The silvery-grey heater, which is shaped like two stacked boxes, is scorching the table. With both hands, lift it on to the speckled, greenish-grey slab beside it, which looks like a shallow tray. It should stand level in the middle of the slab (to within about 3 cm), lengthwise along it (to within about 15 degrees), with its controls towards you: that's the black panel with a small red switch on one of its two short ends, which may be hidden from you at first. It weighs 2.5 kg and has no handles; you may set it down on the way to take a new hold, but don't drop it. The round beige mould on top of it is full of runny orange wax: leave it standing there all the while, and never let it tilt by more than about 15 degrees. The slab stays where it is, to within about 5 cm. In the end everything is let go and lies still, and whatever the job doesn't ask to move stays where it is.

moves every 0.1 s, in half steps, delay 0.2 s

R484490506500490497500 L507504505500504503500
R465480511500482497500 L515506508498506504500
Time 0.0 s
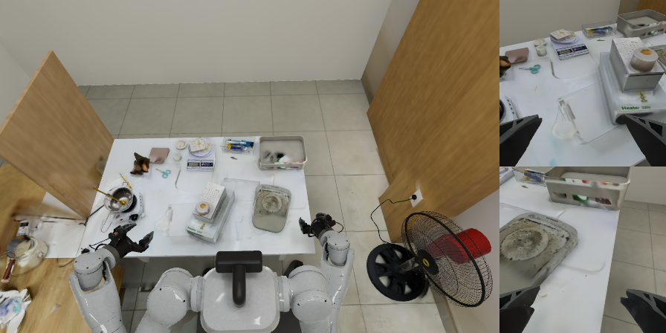C556 R559795377477560577596503527080e553780258 L385761354533557575592500460079e396757241

R438466523500468494500 L527512516496512508500
R416456531502456493500 L536516522493516511500
R411456534504452492500 L541518523492518512500e463474513
R411462534502454493500 L541520523493518511500e463472515
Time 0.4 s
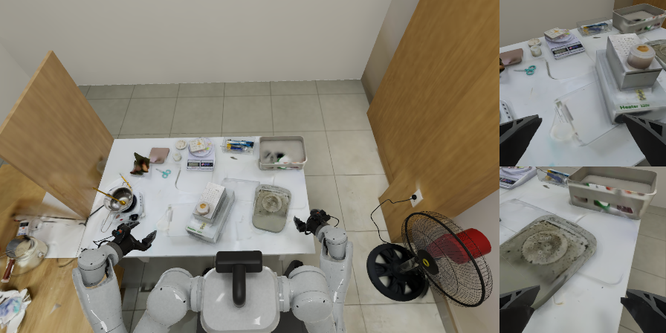C556 R547790381463561570588500547080e562779265 L390763357535561571588504453079e393755243

R412466535501454492500 L542520522493518511500
R412468535502452490500 L542520522493518511500
R413472534504452492500 L542520522493518514500
R412474535504452492500 L541518523495518512500
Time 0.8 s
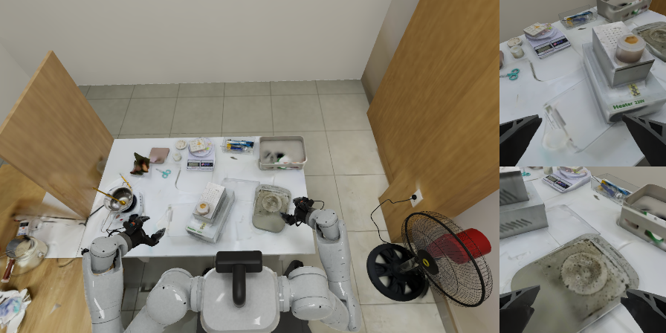C556 R527783388443563552564495576080e576775286 L398767362538567563580509441079e385750248

R412478535502454490500 L541516523495518512500
R413478537502454490500 L539518522495518512500
R413482537504454492500 L541518523493518511500
R414484538504454492500 L541518523493518511500e459460548
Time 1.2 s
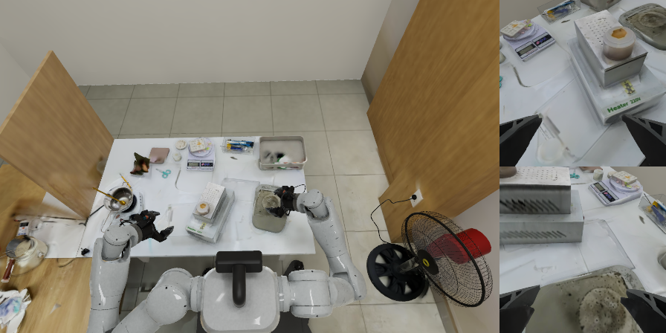C556 R511780393433566533538493592080e579769306 L405770367539572557573513433079e378746254

R412488535502454493500e472446615 L538516523495518512500e460456549
R410490536502454493500e462438613 L538520520492518512500
R416494537502454490500 L538522520492518512500
R412494535502454490500 L538520523495518512500
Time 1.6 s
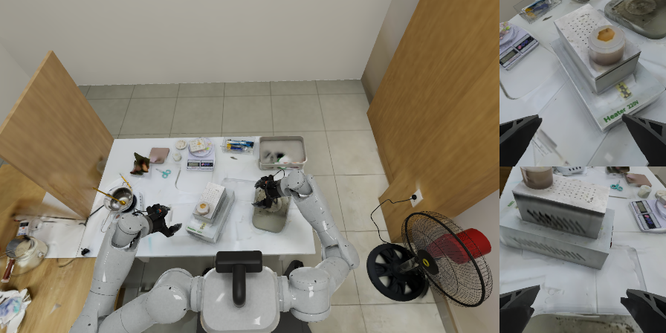C556 R491779400429570507500491600080e571759330 L414774372540579547561516422079e370737266

R410496536504454492500 L538518523493516511500
R409498535502454493500e400420589 L538518523493516511500
R409500535501454492500e382404581 L535518523495518512500
R414502538501454489500 L535518523495518512500
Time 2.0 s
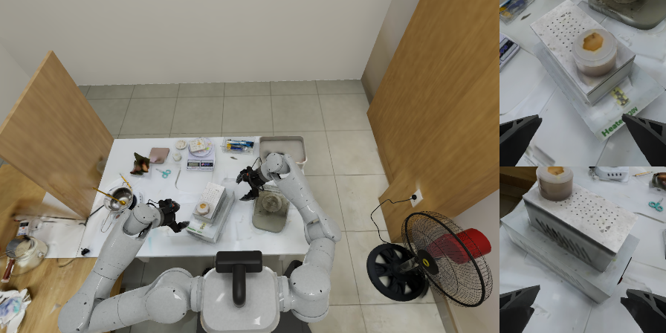C556 R475779405432572486470490595080e555748346 L421777376538583540551517416079e365729277

R435500526501468492500 L525514518495512510500
R464498522502482493500 L513510510496508508500
R486498514502494496500 L505504503
R503502510502500493500
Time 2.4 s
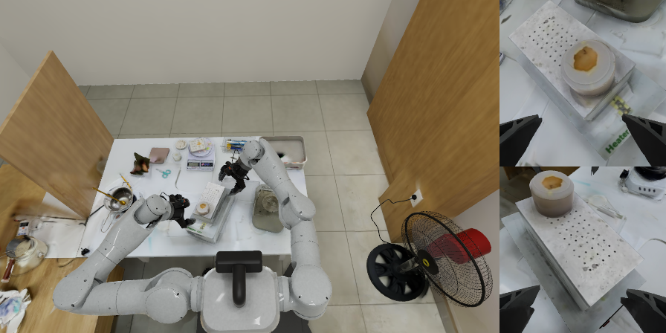C556 R461780410441575470446491584080e533731357 L427779380536587534542518411079e364720288

hold
hold
hold
hold
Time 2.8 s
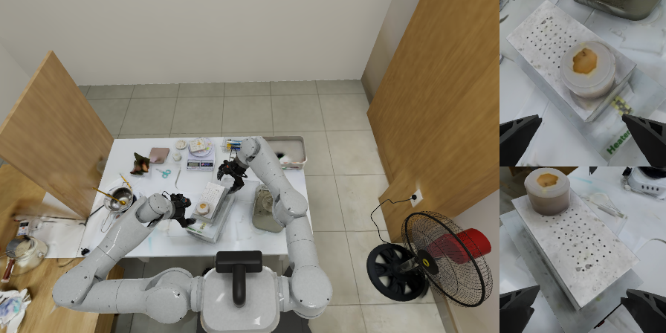C556 R461780411442576470446492584080e530728357 L427779380536587534541518411079e364718290

R496520501500510500500 L505522506
R494540502500520500500 L512544511
R495558494500518500500 L515556506
R490558488500512500500 L515554503
R486546486 L514542501
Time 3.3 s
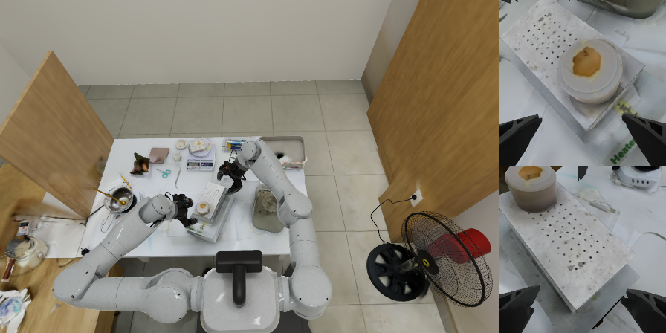C556 R460785412439576478456491589080e534732357 L429786382536587535542518411079e364716294

R487534488 L513534502
R488520492499500498490e498498501 L511520504499500498490
R492514494499500498490e500492503 L507512502499500498490
R496506498502500499485 L505504503500500500486
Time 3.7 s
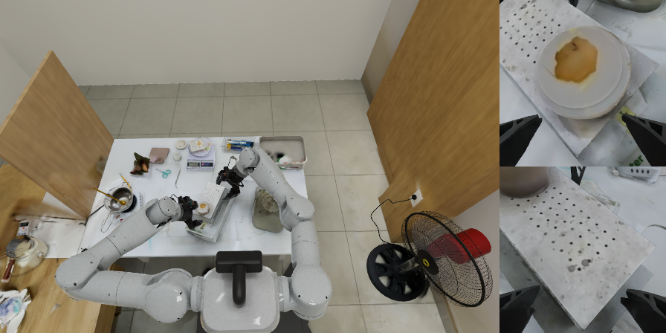C556 R456792409438575478458492590076e536736356 L432792383536587534542517411075e364713298

R495500497500500500490 L505500503500502500490
R492494494498498501487 L505492509504502499488
R485490489500498503489 L504486515506502498491
R479486484500496506486 L508480519509502498486
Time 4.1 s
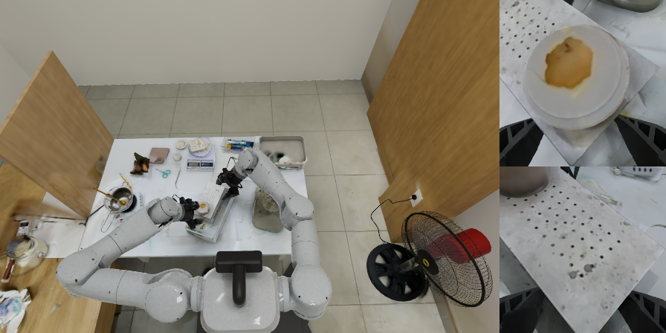C556 R456793409439576478458492590063e536735356 L433793383536587533541516410062e365712300

R473482481498494507487 L511474525510502497486
R468478477498492507483 L512470527513502497483
R465476474496492508483 L515466530513502497483
R464474473496492508481 L515464530515502496481
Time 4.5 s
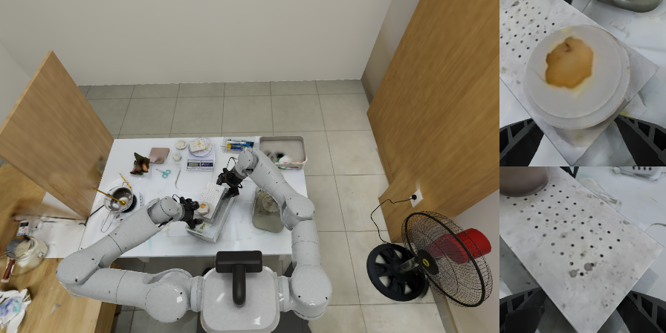C556 R456793409439577479458492591062e537735356 L433793383536587532541516410062e365712300

R464472473498492510490e495486504 L516462531515504496490
R463468471498490510490e495482504 L515456530515504496490
R464462473496490508490 L515452530515504496490
R463460471496490508490 L515448530515504496490
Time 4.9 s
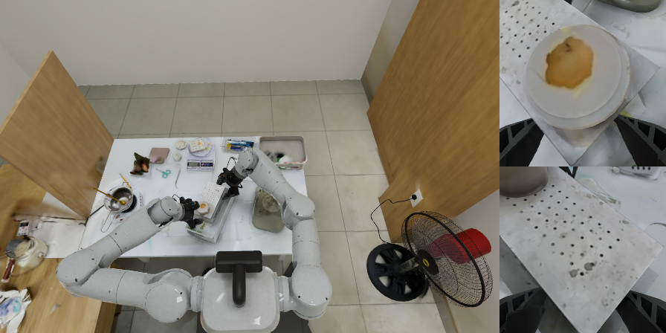C556 R457792409439577479459492591061e537733356 L433793383536587532542516410061e365712300

R463460471496492508490 L513446528513504497490
R463460471495492510490 L513446528513502497490
R466460472496490511490 L515446530515502496490
R466466472496492511490 L515452530515504496490
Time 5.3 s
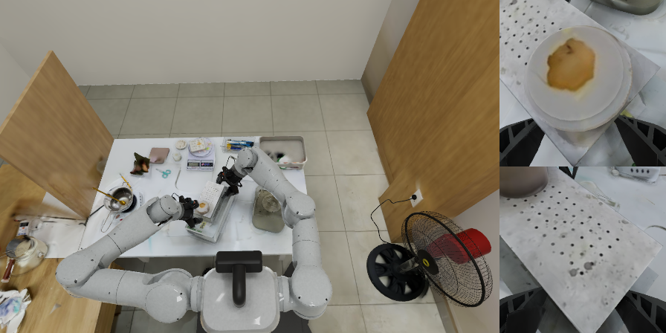C556 R456789409440577479458492591061e537732357 L433790383536588532542516410061e365712300

R466470472496492511490 L515456530515504496490
R463474471495492510490 L515460530515504496490
R463474471495492510490 L515460530515504496490
R463474471495492510490 L515460530515504496490
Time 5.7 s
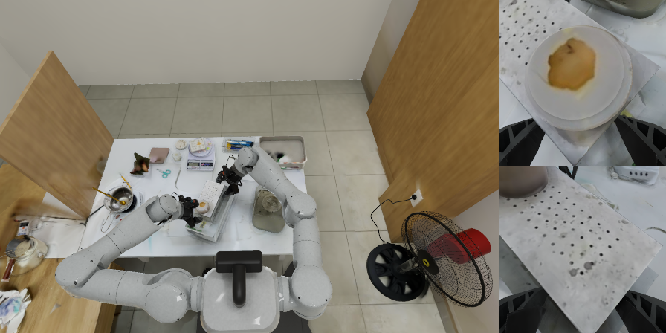C556 R457788409440577479458492591061e538731357 L433789383536588532542516410060e365712299

R463474471496492508490 L515460530515504496490
R463476471496492508490 L515460530515504496490
R463476471496490511490 L513462528515504496490
R464476470496490511490 L513462528515504496490
